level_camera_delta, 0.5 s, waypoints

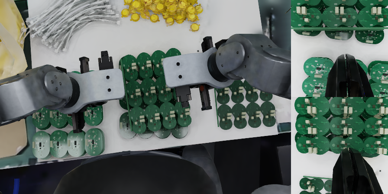R 73 658 125, -43 90 -7, -15 0 99, 0. L -75 663 96, 42 91 3, 14 -3 -99, 0. Camera 726, 0 99 15, 100 0 0

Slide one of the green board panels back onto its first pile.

R514502501499501499500 L510496506502502500500
